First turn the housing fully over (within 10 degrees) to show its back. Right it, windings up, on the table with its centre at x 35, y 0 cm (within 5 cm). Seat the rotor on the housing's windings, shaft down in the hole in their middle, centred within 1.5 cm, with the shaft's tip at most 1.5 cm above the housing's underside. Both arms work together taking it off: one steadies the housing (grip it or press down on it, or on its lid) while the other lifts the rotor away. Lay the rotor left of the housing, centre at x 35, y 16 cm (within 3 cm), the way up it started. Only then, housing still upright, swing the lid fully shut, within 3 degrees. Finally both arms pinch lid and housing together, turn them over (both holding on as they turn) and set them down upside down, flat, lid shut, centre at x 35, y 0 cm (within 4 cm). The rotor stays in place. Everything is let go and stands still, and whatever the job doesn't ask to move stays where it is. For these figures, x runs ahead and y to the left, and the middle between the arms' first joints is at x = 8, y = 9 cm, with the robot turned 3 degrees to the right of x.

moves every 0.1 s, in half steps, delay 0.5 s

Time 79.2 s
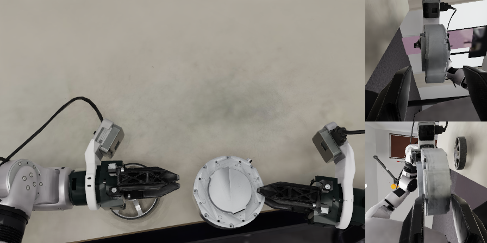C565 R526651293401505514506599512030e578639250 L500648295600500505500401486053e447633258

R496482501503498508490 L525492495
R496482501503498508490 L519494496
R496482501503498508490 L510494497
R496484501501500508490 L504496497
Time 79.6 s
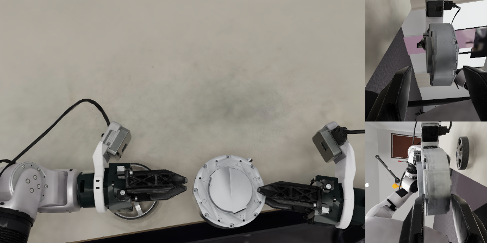C565 R526650293401504514505599513030e578639250 L503649294600501505502401486053e448634257

R496486501501500506490 L502496498498500498460
R496486501501500506490e504494502 L500496498499500496460
R496482501503498510490 L500496498499500496460
R494478501502498512490 L500498498498500498472
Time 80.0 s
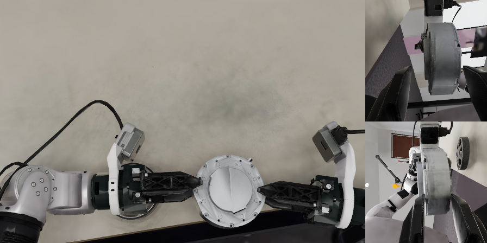C565 R526650293401503514505599513030e578639250 L508648293600501505502401485053e449636256

R494478501503498510490 L501498496498500498471
R494480499503498510490 L501498496498500498471
R496478501517494508490 L501494496514504500490
R496476501533488506490 L499488496530510500490
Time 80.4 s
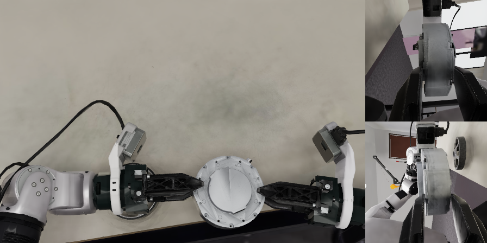C565 R526651293401505514507599513030e579639250 L508648293600501505501401485030e449637256

R496480501544484502490 L499488496542514501490
R496486499547482498490 L499492492544516504490
R498490502547484494490 L499492492544516506490
R498492502549484494490 L499490494544516506490
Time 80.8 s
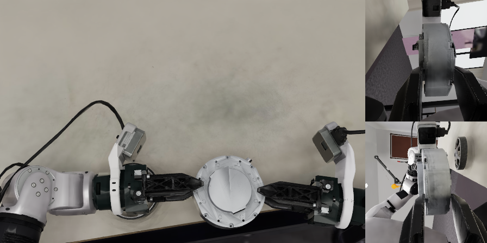C565 R526650293401504514505599513030e579638250 L508647293600500505501401485030e449636256

R499494504547486492490 L499488494544514504490
R499496504548486490490 L499488496546514504490
R501498506548488488490 L499488496546514506490
R503502508548488486490 L501490496547514508490
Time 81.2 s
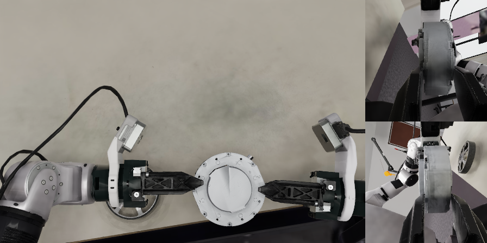C565 R526648293400501506503593536029e579637252 L508646293600501499500407462030e449635257

R503504508546490484490 L501494496547514508490
R503506508547490482490 L500494498547512508490
R505508509547492480490 L500494500547510508490
R505508509547492480490 L500494500547510508490
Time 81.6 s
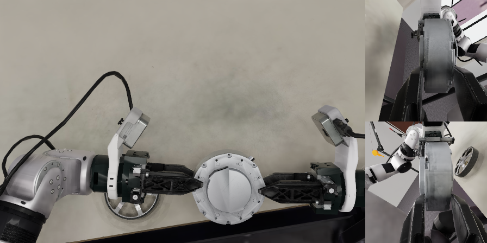C565 R526647294400503498502580560029e580636253 L508645293600505492499421439029e448633258

R507508511549494480490 L502498500549510510490
R507510511547496480490 L502500500549510512490
R506510513547498480490 L502502500549508512490
R506508515547498482490 L502504500549508512490
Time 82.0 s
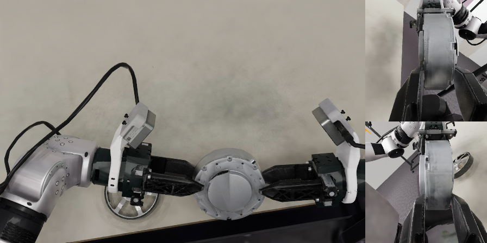C565 R526646295401511494502561579029e580634254 L508645293598513488499439421029e447632259

R508508515549500482490e513486492 L502506500549506512490
R508508515549502480490e513486490 L502506500549506512490
R506510513547502480490 L502508498547504514490
R506510517547502482490 L500510502547502514490
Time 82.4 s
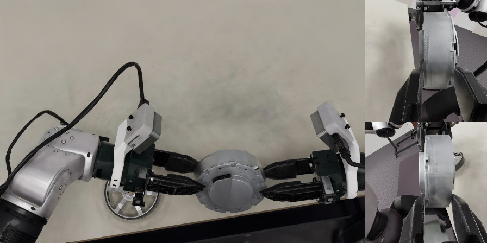C565 R527647295403522494502538593029e581634254 L508646294597523489498463407029e447631258

R508508517549504482490 L502510502549502514490
R508506517551504480490 L501512504549500514490
R508506517549506480490 L501512504549498514490
R508504519551506482490 L501514504549498514490
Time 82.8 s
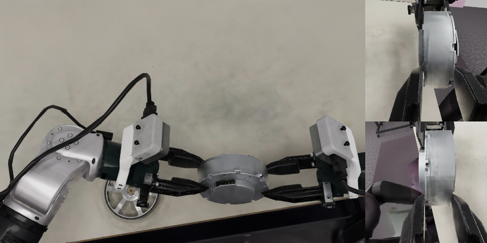C565 R527649296405532499503511599029e583632252 L509647295595531493497489401029e446632257

R508504519551508482490 L501514504549496514490
R508504519551508482490 L501516506551496514490
R506504517550510484490 L499516506549494514490
R508504517550510486490 L501516506549494512490
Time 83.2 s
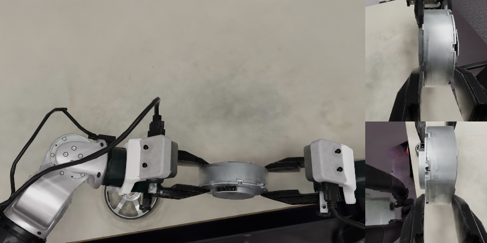C565 R528651297409541509503485599029e584632248 L510649296592539502496516401029e444632255

R506506517550510486490 L499516508549492512490
R506506519550512486490 L499516510549490512490
R506506517550512486490 L499516508549490512490
R506506515550512488490 L499516508549488510490
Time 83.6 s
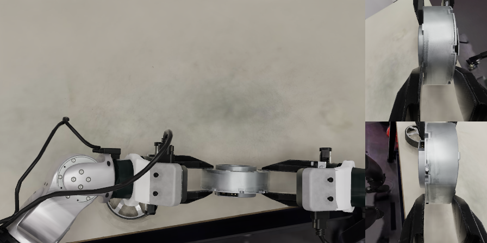C565 R529653298414546524503459591029e584633244 L511652297589542515496542409029e443634251

R506506515550514488490 L499516508549488510490
R506508515550514488490 L499516508549488508490
R506508515550516490490 L501516508549486508490
R508510513550516490490 L501516506548486506490
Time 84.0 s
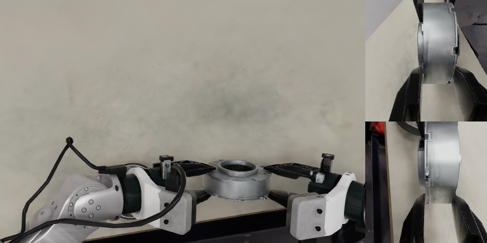C565 R530655300420544540503436576029e584635239 L511655298586541531496565424029e442636247

R507512511549516492490 L501518506548486506490
R507512509549516492490 L501518506548486504490
R505512507547516494490 L501520506548486504490
R505514505547516494490 L499520504546486502490
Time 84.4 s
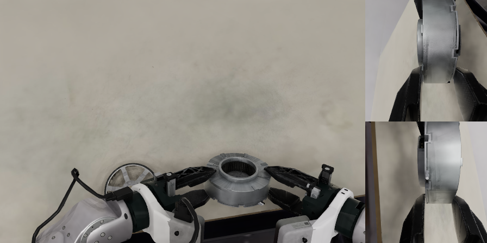C565 R530657301426536557502417556029e582637233 L511659300581535547497583445029e443638243

R503516504547516496490 L500520502546484502490
R504518502547516498490 L500520500546484500490
R504514502525512493490 L502516498525490507490
R502512502503506488490 L500512498504496513490
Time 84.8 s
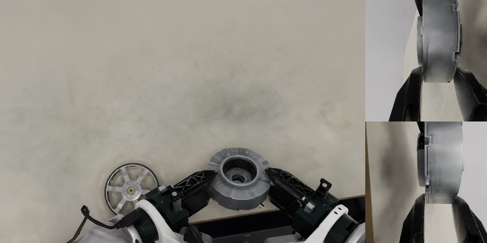C565 R531660302433522571501405530029e577641228 L512662301576521561498595470029e445642239

R498510502490502487514 L502510498492500515514
R498518500486502486500 L502518496488500517500
R496516499485500488500 L502518496486500516500
R494506499491500495492 L502508496491500509491
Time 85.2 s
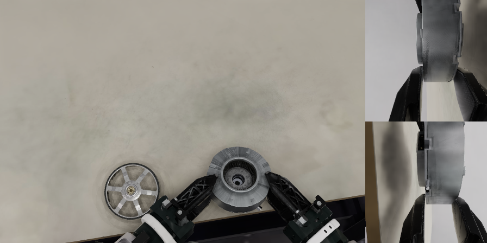C565 R532663302440505580500400506029e573645226 L512665303571505571498600494029e449646237

R492508499487500494495 L504510497487502510495
R490506503485500492500 L504512497484500514500
R490502501488500497500 L504506497489500511500
R490498499 L505502493494500503500
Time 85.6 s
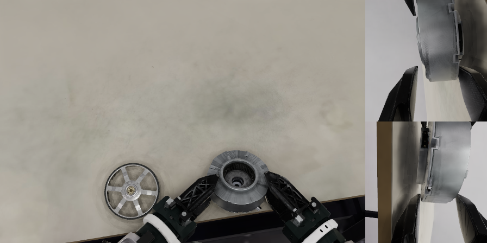C565 R532666303442514581491401511041e572645225 L512668303569515571489599490041e449646237

R491496495 L505500493
R491496495 L505498493
R491496495 L505498493
R491496495 L505498493
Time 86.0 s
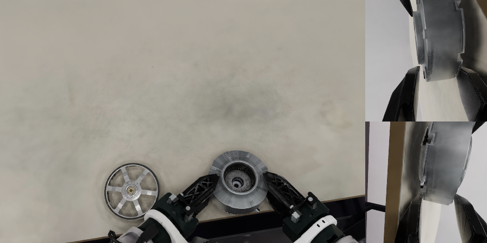C565 R532669304445525579483403519036e572645226 L512670304567526570480597483036e449645238

R491496495 L505498493
R491496495 L505498493
R491496495 L505498493
R492496497 L505498495
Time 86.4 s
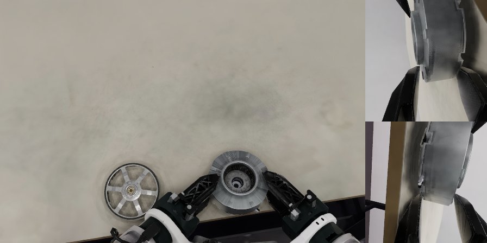C565 R532669304445527579482404521036e573645226 L512670304566528569479596481036e449645239

R492496497 L503498494
R494498497 L502500496
R494498497 L502500496
R496498498 L502500496
R496498498 L504500497
R496498499 L502500498
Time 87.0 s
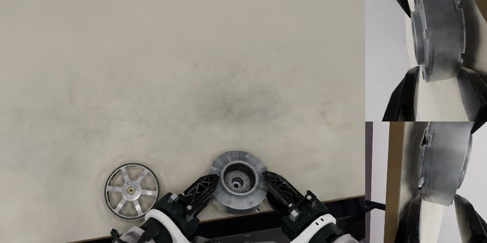C565 R532669304445527579484404521036e573645226 L512670304566528570480596481036e449645238

R496498499
R496498499
R496498499
R496498499 L502500498
R496498499
R496498499
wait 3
R502498498498498498500 L500500498500500502500
R504500499 L498500498498500504500
R513498494498500498506 L489500493498500504505
R523498491498502498506 L479498487500500502505
R538496489 L468496484
R544494487 L462490483
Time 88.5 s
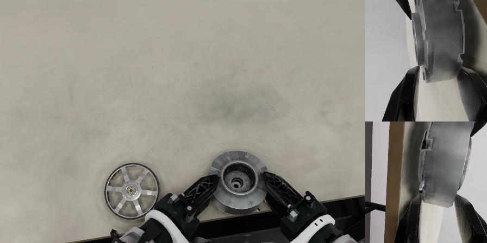C565 R532669303444526579484404521036e573645226 L512670303567527569480596481036e449645238

R543484479 L462476481
R538472473 L465466477
R534452470 L467448476
R532438472 L467438474
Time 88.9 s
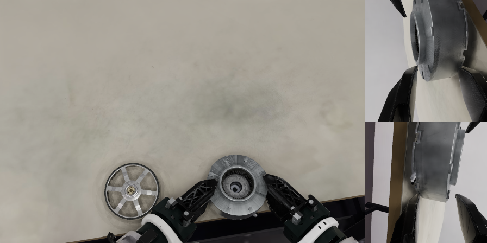C565 R533668302444527578484404522041e574643225 L510671301567529568478596480041e447644237

R524454485 L480454485
R514476498 L490476497
R510496503 L493496505
R510504501 L491500505
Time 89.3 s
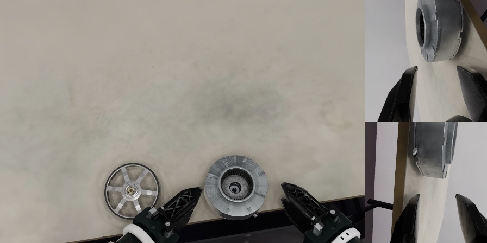C565 R539665297444528578484404523041e578638221 L504667297567529568479596481041e442640232

R510504501 L491502505
R510506501 L491502505
R512506502 L492502503
R512506502 L492502503
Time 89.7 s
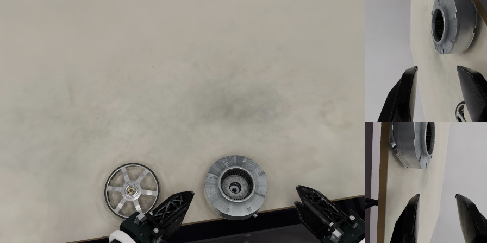C565 R541658294443526578485404521041e580634217 L502660294568528568479596481041e438636229

R512506502 L491502505
R512506502 L491504505
R512506502 L491504505
R512506502 L491504505
R510506501 L491504505
R506504501 L491504505
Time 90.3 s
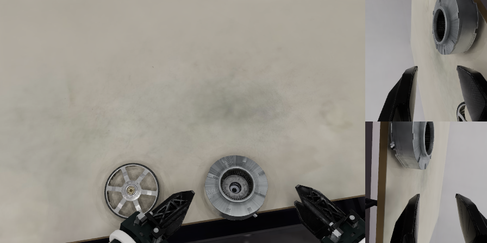C565 R541657294443526578485403521041e580634217 L502659294568527568480596481041e438636229

R504504501 L492504503
L494504501
L496504501
L496502501
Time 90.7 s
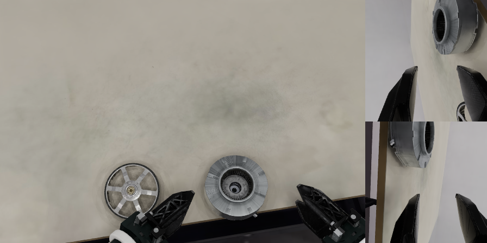C565 R542657294444527578484404521041e580633217 L502659294568528568480596481041e438636229

hold
hold
hold
hold
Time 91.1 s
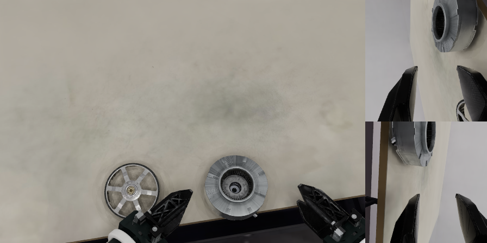C565 R542658295444527578483404521041e580633217 L502659294567528569479596481041e438636229

hold
hold
hold
hold
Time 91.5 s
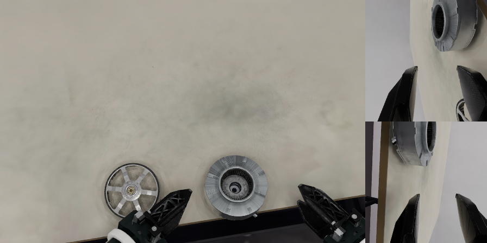C565 R542658295444527579483404522041e580633217 L501660294567528569479596481041e438635229

hold
hold
hold
hold
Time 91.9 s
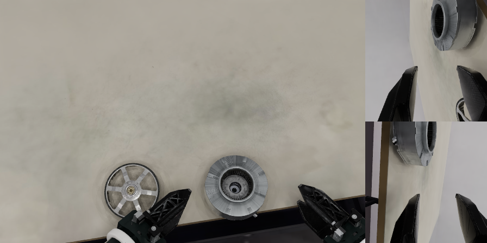C565 R542658295444527578483404522041e580633217 L501660294567528569479596481041e438635229

hold
hold
hold
hold
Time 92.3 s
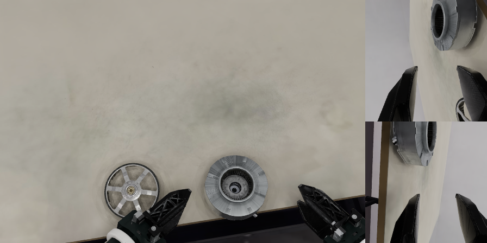C565 R542658295444527578483404522041e580633217 L501660294567528569479596481041e438635229

done
